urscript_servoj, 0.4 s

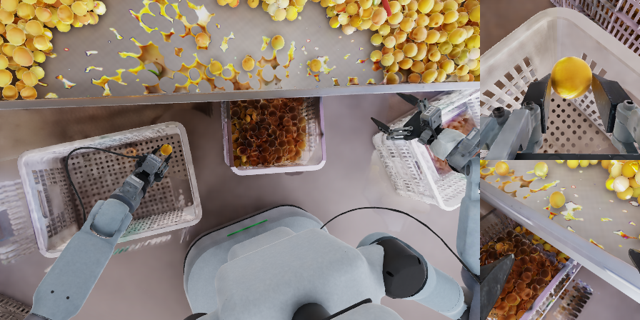R joints -133 51 109 123 51 -34 -51, 304 -447 531, 75 30 -59, 39 -92 3, 101. L joints -22 -13 97 -115 -62 7 6, 399 173 292, 42 -58 -69, -80 -60 1, 35. Camera 348 91 1318, -6 -13 -99, -34 -93 15
servoj([-2.3158, 0.8818, 1.9080, 2.1443, 0.8890, -0.5938, -0.8936]) # right
rq_move(0) # right
servoj([-0.3766, -0.2220, 1.6867, -2.0007, -1.0786, 0.1149, 0.1116]) # left
rq_move(168) # left

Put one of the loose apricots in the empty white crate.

servoj([-0.2260, -0.2768, 1.6484, -1.8934, -1.0442, 0.0120, 0.0906]) # left
rq_move(180) # left
